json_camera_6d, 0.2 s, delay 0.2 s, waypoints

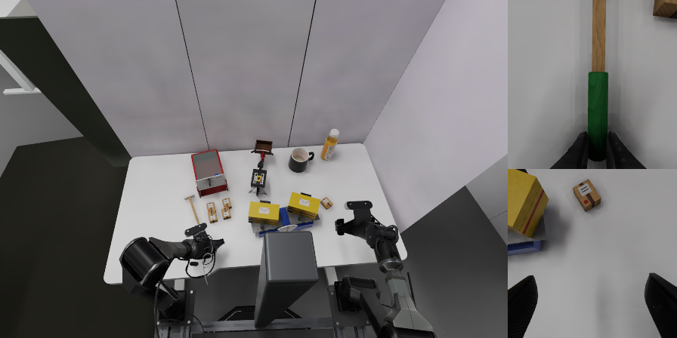R 343 195 942, -5 4 100, 100 -5 5, 82. L -187 317 1045, -10 29 95, 91 -35 20, 13. Camera 1072, 0 -55 -84
{"right": {"position": [0.343, 0.195, 0.942], "rotation": [-0.056, -0.998, 0.038, 0.997, -0.054, 0.049], "gripper": 0.082}, "left": {"position": [-0.187, 0.317, 1.045], "rotation": [-0.390, -0.891, 0.230, 0.915, -0.348, 0.204], "gripper": 0.013}}

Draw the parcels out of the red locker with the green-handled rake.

{"right": {"position": [0.342, 0.194, 0.943], "rotation": [-0.053, -0.998, 0.039, 0.997, -0.051, 0.051], "gripper": 0.082}, "left": {"position": [-0.191, 0.325, 1.048], "rotation": [-0.391, -0.885, 0.253, 0.913, -0.338, 0.228], "gripper": 0.000}}
